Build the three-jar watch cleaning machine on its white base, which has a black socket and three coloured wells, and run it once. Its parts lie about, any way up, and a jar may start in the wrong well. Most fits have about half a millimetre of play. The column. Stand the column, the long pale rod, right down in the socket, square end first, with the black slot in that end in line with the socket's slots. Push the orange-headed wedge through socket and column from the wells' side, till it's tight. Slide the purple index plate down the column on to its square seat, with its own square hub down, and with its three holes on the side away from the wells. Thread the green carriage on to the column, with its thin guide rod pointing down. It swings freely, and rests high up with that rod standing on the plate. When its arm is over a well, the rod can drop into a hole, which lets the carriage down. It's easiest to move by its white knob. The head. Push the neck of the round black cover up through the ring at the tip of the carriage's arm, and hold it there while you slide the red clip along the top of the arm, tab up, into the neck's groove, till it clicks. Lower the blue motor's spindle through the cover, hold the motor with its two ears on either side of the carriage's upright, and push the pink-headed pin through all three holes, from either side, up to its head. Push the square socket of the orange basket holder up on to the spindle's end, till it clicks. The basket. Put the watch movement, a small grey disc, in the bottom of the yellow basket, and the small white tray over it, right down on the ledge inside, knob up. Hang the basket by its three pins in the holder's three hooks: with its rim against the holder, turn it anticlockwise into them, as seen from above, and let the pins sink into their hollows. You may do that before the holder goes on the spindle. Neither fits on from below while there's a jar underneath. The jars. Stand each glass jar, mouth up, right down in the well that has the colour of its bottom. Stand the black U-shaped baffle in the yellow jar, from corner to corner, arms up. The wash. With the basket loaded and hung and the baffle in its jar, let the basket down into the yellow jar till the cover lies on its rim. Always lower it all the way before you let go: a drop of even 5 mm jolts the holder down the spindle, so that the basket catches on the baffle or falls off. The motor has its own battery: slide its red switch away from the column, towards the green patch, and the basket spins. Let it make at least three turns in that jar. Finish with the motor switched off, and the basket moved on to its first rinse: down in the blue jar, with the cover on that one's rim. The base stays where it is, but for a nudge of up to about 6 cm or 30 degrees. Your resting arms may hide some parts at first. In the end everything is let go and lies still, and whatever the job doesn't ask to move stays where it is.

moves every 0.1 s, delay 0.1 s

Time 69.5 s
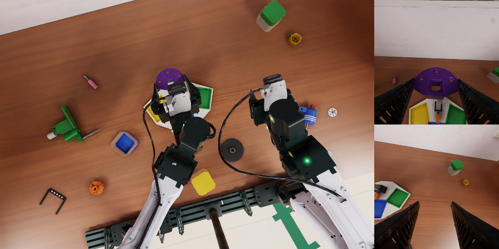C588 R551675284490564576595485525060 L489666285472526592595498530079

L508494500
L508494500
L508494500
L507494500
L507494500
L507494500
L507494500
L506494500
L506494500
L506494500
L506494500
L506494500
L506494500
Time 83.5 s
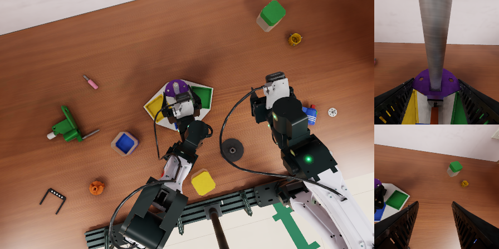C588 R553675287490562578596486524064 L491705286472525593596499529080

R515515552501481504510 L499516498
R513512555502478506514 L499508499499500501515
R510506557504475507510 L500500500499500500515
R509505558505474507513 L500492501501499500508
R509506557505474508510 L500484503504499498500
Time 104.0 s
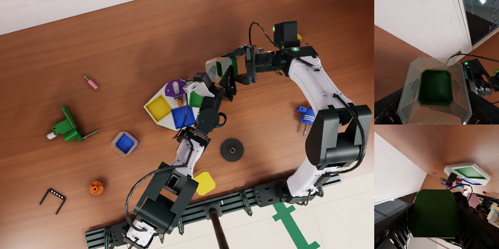C588 R527694304406533496518541411064 L527690302529503596567428482064

R499486495500499505490
R498486495500499505490
R498486495501499505490
R498486495500499505490
R499486495500499505490
R498486494500499505490
R498486495500499505490
R499486495500499505490
R499486495500499505490
R498486495500499505490
R499486495500499504515 L500493499502500499490
R499486495500499504515 L500487499503500498490
R499486495501499504510 L500488500503500498490
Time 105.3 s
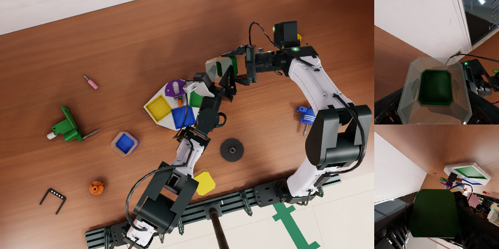C588 R527694304406533496518541411072 L527690302529503596567428482064

R499487497502499504500 L500489500503500498490
R510485497502499503500 L500490500
R521483498502500503500 L500491499
R527481502505499504500 L500493500
R531484504508500504500 L498493500
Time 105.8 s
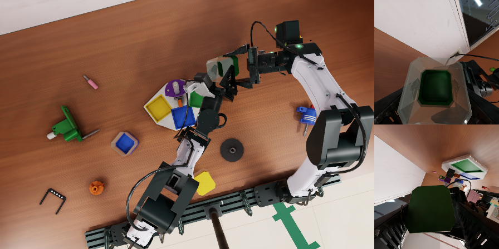C588 R530691301406533493519535408078 L528689301530501596566428480064

R530489506510499503500 L498493500
R527492505510499502500 L497493501
R521492506511499503500 L493478493498500506490
R517492506510499503500 L489462486495502512490
R511494505508499503500 L484430481496503518490
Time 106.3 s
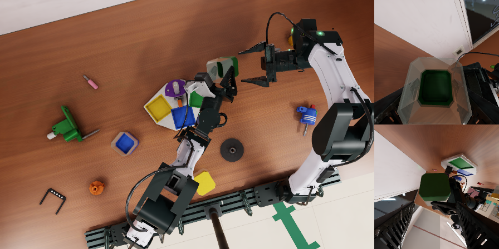C588 R539687302405531493519537409078 L528692300529510595570431485064

R507497504507500502500 L483397482502504519490
R505498503505501502500 L479404482503503521490
R505498502503501502500 L477425484501502524490
R505498502502501502500 L478463482497502527490
R505498503503502502500 L481488481495503528490
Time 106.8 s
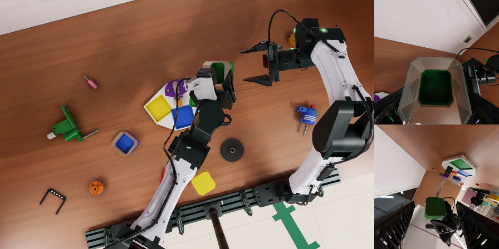C588 R540687302405531493520541411078 L522672292527534590589455490064

R505498503502502502500 L479523481492503531490
R505497502 L477546480489503532490
R505497501 L480545483491503527490
R505497502 L481549484492502523490
R505497502 L485541489494501516490
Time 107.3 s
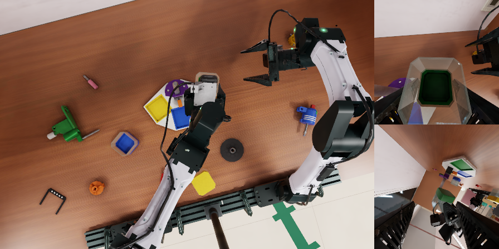C588 R540687302405531493520542412078 L514685286515555582599488490064

R505497502 L488531492495500511490
R505497502 L492516495498499506490
R505497502 L494507495499499504490
R504497501 L494504495500499503490
R502498500 L495504495
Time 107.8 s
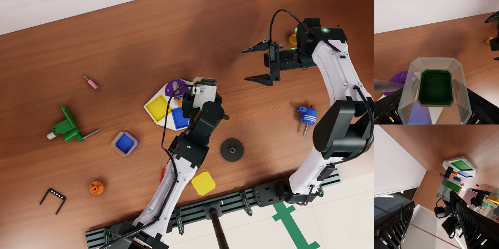C588 R541686303405530494519542411078 L512693285510561579599497490064

L495504495
L495504495
L495504494
L495504494
L495504494
